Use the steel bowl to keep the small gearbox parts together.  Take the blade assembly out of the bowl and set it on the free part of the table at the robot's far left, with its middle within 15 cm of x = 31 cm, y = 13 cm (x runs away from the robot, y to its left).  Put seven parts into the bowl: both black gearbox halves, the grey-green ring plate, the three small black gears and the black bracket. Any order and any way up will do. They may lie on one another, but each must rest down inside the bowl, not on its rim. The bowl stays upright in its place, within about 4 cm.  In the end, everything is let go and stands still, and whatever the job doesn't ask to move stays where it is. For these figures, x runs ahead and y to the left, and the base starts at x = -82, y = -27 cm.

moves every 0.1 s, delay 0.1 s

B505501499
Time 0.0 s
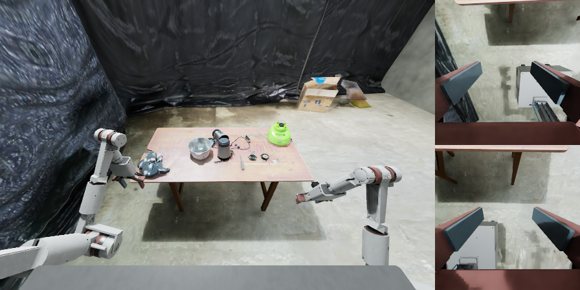C541 R603667335499596526600500502078e620654259 L400664353498600499600502498078e393642292 E500541

R501498502 L499498502 B510502499
R501498503 L499498502 B514504500
R501498502 B517505500
R501498501 B518505500
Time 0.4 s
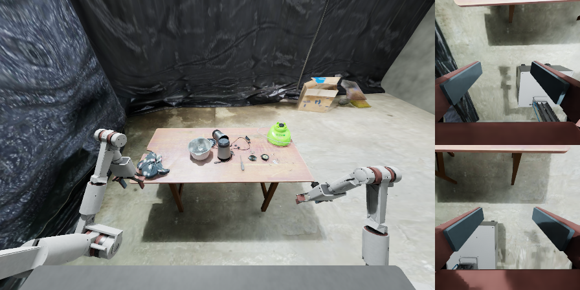C542 R600663331500596526600500500078e615650254 L398660353498600499600502495078e390639292 E500541

R501499502 B519505500
B519505500
B519506500
B519506500
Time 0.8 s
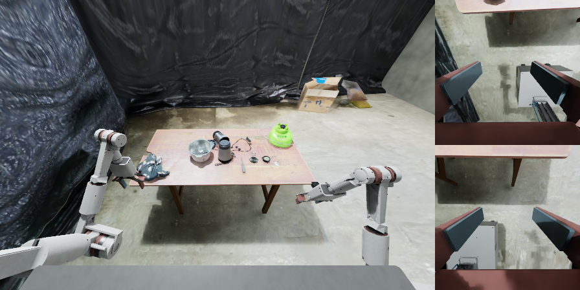C541 R600663338499596526600500503078e617650263 L397660355498600499600502498078e390639294 E500541

B519506500
B519505500
B519505500
B518505500
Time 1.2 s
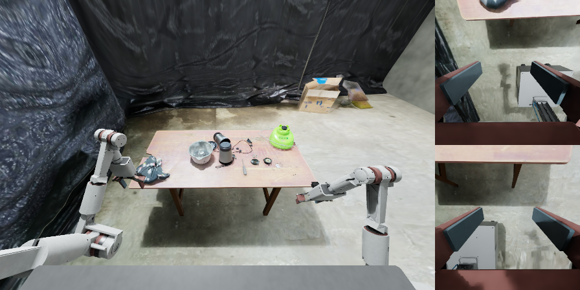C542 R599664340499596527600500502078e615652264 L396662358498600499600502497078e389640297 E500541

B518506500
B518506500
B519506500
B519505500
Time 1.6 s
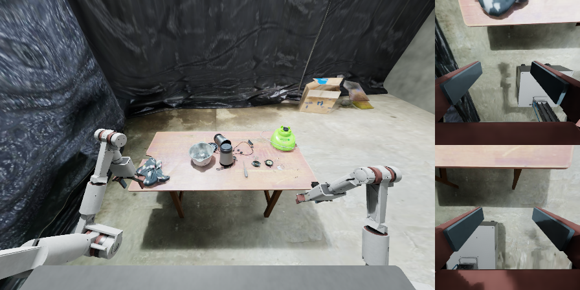C542 R601665338499596527600500503078e619652262 L399662353498600499600502499078e392640292 E500541

B519505500
B519505500
B518506500
B518506500
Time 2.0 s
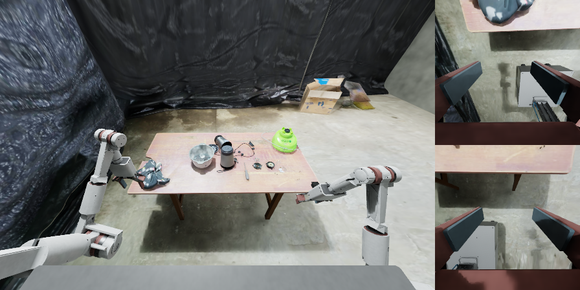C542 R600663337499596527600500504078e618651261 L397661351498600499600502499078e391639289 E500541

B518506500
B519505500
B519505500
B519505500
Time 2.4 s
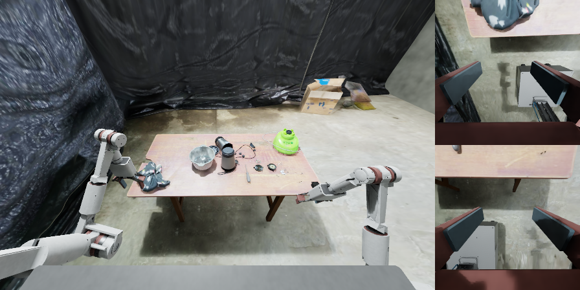C541 R600662338499596527600500503078e618650262 L398659353498600499600502499078e391638292 E500541

B519505499
B519506500
B519506500
B519506500
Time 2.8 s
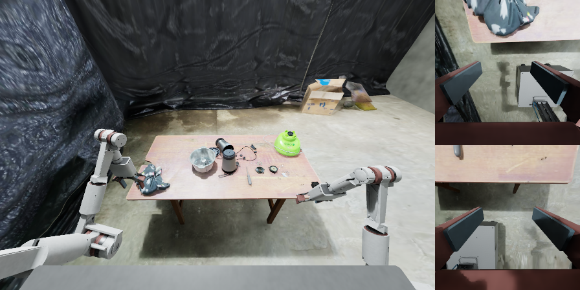C542 R602661332499596527600500502078e619649256 L399659349498600499600502498078e392637288 E500541

B518506500
B518505500
B518505500
B519505500
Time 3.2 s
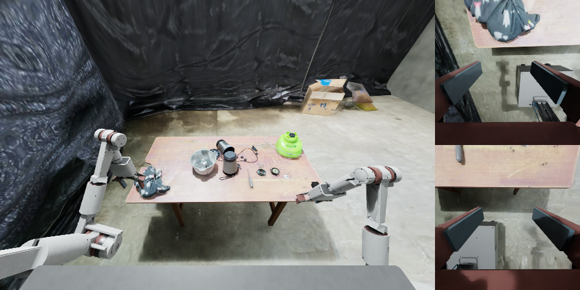C542 R602666335499596527600500503078e619654259 L399663350498600499600502499078e393642289 E500541

B519505500
B519506500
B519506500
B519506500
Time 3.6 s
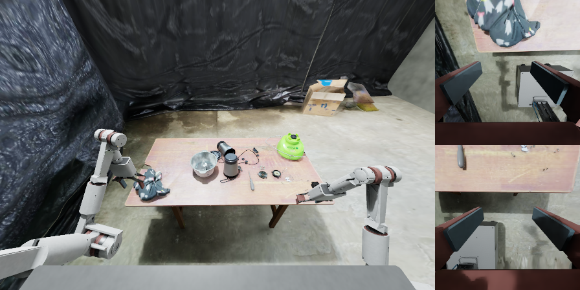C541 R601661336499596527600500503078e618648261 L398658353498600499600502498078e391636291 E500541

B519505500
B519505500
B518505500
B518506500
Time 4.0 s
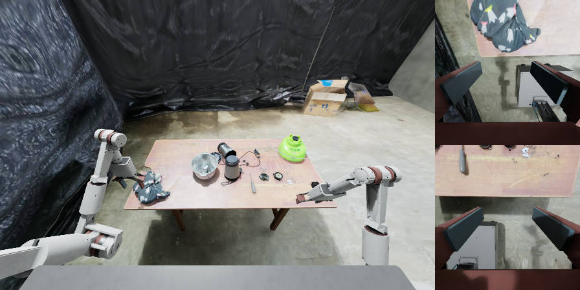C541 R603664335499596527600500504078e620651260 L400661350498600499600502499078e393640288 E500541

B518506500
B518506500
B519505500
B519505500
